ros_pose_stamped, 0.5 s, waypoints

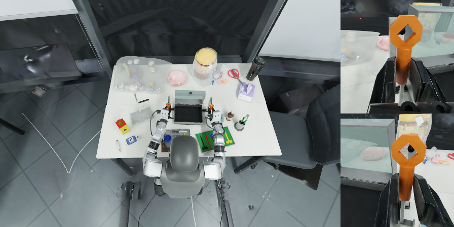R 430 -183 135, 98 21 -3, 21 -98 0, 15. L 430 90 135, 97 -23 -3, -23 -97 0, 15. Camera -173 44 1160, 47 3 -88, 5 -100 -1
right_pose: {position: {x: 0.4302, y: -0.1835, z: 0.1348}, orientation: {x: -0.712, y: -0.077, z: -0.694, w: 0.074}}
right_gripper: {position: 0.0151}
left_pose: {position: {x: 0.4303, y: 0.0899, z: 0.1347}, orientation: {x: 0.711, y: -0.082, z: 0.694, w: 0.079}}
left_gripper: {position: 0.0150}

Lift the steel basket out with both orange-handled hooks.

right_pose: {position: {x: 0.4416, y: -0.1854, z: 0.1349}, orientation: {x: -0.710, y: -0.077, z: -0.696, w: 0.073}}
right_gripper: {position: 0.0000}
left_pose: {position: {x: 0.4414, y: 0.0890, z: 0.1330}, orientation: {x: 0.711, y: -0.083, z: 0.694, w: 0.080}}
left_gripper: {position: 0.0000}
